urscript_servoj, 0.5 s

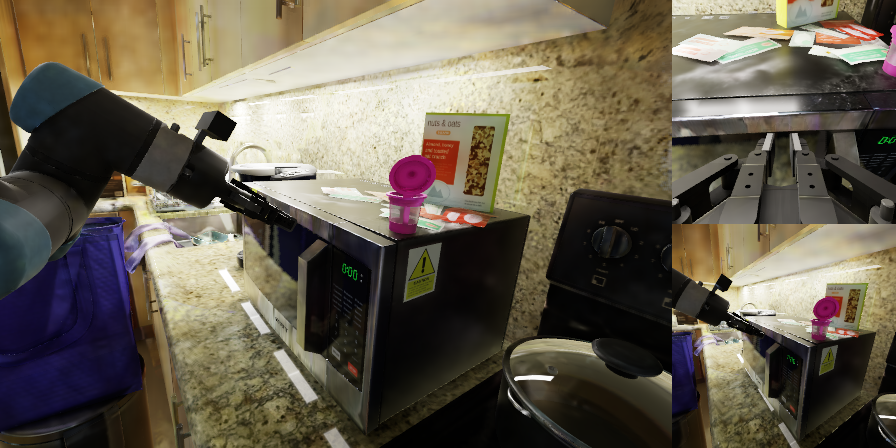R joints -202 -82 126 -193 -85 -3, 616 -77 277, 83 -23 -52, -27 -96 0, 15. Camera 325 -457 403, 71 65 -27, 69 -73 5
servoj([-3.5169, -1.4338, 2.2042, -3.3659, -1.4845, -0.0505])
rq_move(210)

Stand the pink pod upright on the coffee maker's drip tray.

servoj([-3.4201, -1.3712, 1.9917, -3.2128, -1.9931, 0.2433])
rq_move(29)
